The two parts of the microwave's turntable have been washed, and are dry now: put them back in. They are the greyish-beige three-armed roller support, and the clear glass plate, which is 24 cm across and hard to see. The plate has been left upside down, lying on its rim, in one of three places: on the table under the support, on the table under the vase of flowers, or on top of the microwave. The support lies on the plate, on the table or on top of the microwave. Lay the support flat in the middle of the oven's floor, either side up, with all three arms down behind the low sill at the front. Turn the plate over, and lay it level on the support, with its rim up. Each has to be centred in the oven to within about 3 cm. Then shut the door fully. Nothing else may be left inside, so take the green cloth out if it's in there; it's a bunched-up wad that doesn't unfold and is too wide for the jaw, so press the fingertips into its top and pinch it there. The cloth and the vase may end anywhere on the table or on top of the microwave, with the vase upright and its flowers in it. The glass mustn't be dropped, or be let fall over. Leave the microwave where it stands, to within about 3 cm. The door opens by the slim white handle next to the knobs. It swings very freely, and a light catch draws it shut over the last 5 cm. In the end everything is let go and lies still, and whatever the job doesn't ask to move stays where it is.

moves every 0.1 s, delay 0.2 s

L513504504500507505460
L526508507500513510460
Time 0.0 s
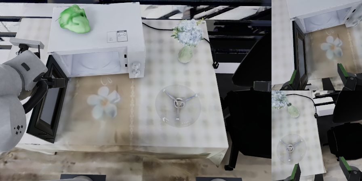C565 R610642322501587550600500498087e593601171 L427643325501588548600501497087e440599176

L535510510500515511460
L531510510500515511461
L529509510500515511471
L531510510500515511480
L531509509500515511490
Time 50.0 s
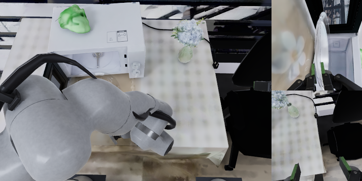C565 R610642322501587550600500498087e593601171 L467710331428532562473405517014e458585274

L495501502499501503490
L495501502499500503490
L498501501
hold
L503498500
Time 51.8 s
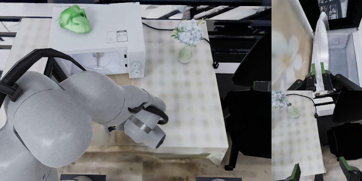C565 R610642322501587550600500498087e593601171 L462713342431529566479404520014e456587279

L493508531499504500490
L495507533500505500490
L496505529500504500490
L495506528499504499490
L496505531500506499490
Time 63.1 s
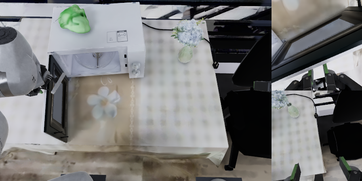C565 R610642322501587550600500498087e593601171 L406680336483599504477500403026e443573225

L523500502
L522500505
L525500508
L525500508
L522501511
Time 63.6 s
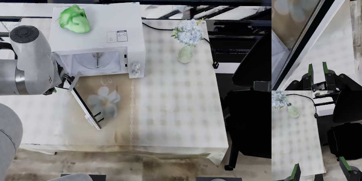C565 R610642322501587550600500498087e593601171 L419680339483599504477500403026e444573225

L522500515
L522500513
L520501515
L518500518
L524500525
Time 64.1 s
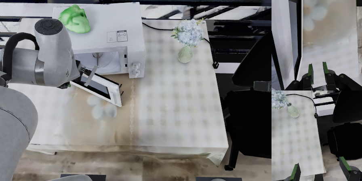C565 R610642322501587550600500498087e593601171 L430680344483599504477500403026e444573231

L521501525
L513499523
L513500522
L511500520
L508500518
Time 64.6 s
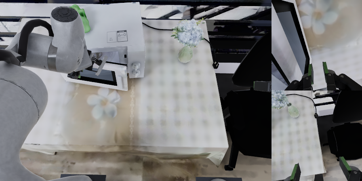C565 R610642322501587550600500498087e593601171 L440680357484599504477500403026e443573241

L504500512
L504500512
L503500510
L503500510
L502500508
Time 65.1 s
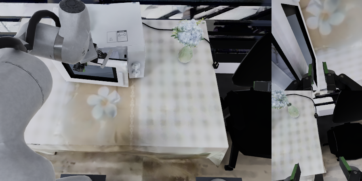C565 R610642322501587550600500498087e593601171 L443680364484599504477500403026e442574249

L502500507
L501500507
L501500507
L501501506
L500501503
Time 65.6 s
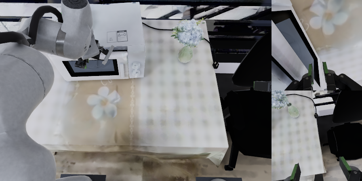C565 R610642322501587550600500498087e593601171 L444680367484599504477500403026e442574252

hold
hold
hold
L499481489500499501540
L500463477500499501540
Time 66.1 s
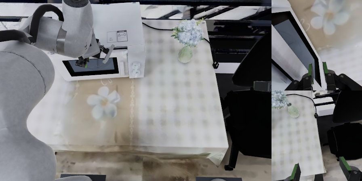C565 R610642322501587550600500498087e593601171 L444681368483599504477500403026e442574250

L501450468500500500540
L502455468500501499540
L500461472499500499539
L501459472499500500530
L501474482500500500521
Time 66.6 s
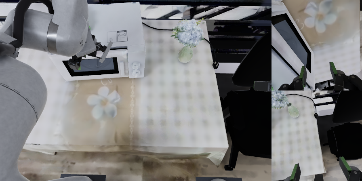C565 R610642322501587550600500498087e593601171 L444659355483598504478500403066e445573236

L501493494500500499512
L500507502
L500503503
L500497500
hold
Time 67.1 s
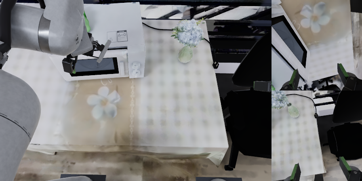C565 R610642322501587550600500498087e593601171 L445653351483598504478500403087e445573229

hold
hold
hold
hold
hold
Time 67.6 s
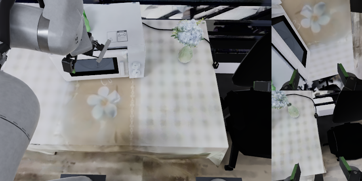C565 R610642322501587550600500498087e593601171 L445653350483598503478500403087e445573229

hold
hold
hold
hold
hold
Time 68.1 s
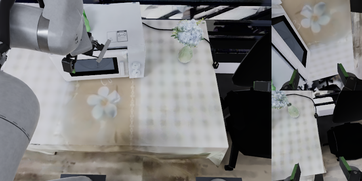C565 R610642322501587550600500498087e593601171 L445653350483599504478500403087e445573229

hold
hold
hold
hold
hold
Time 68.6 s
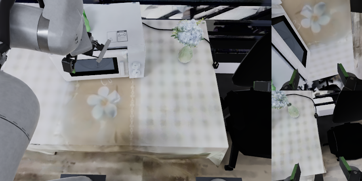C565 R610642322501587550600500498087e593601171 L445653350483599504478500403087e445573229

done
